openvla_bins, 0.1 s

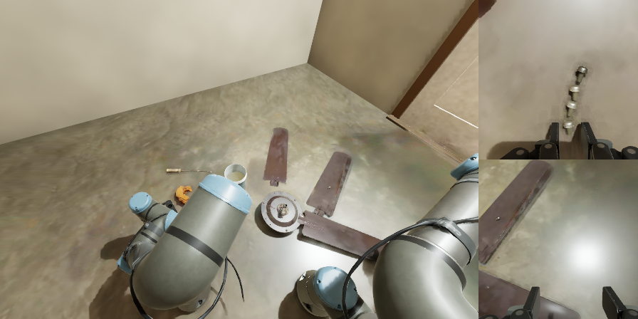R 722 134 630, 4 23 97, 100 1 -4, 64. L -355 345 921, 2 63 78, 61 61 -51, 24. Camera 944, -2 -63 -78

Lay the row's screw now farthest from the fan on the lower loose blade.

128 128 128 128 128 128 185 128 129 129 128 128 128 68
